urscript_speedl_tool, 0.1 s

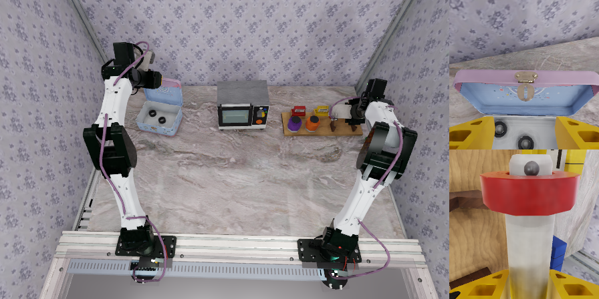R 485 817 675, 3 81 59, -3 -59 81, 24. L -296 676 744, 16 69 71, 97 0 -23, 42. Camera 906, -2 85 53, 100 2 0

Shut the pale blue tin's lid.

speedl(in_tool([0.001, 0.001, -0.006, 0.00, 0.00, 0.00]), a=5) # right
rq_move(223) # right
speedl(in_tool([0.012, -0.009, -0.013, 0.03, 0.04, 0.02]), a=5) # left
rq_move(142) # left
